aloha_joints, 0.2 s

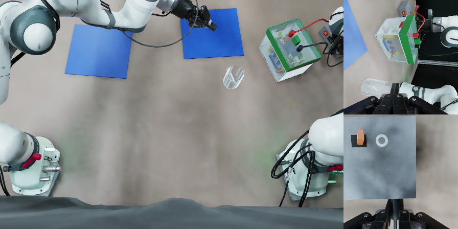R joints -6 17 -14 -139 7 155 41, 460 -706 47, 0 0 -100, -93 -38 0, 14. L joints -20 53 -34 -80 -58 134 25, 468 -158 201, -33 -87 -36, -12 -34 93, 0. Camera -172 1 1146, 29 0 -96, 1 -100 1
[-0.349, 0.932, -0.602, -1.394, -1.020, 2.347, 0.435, 0.00, -0.104, 0.290, -0.243, -2.424, 0.121, 2.701, 0.708, 0.16]

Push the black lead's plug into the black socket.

[-0.349, 0.932, -0.602, -1.394, -1.020, 2.347, 0.435, 0.00, -0.104, 0.290, -0.243, -2.424, 0.121, 2.701, 0.707, 0.36]
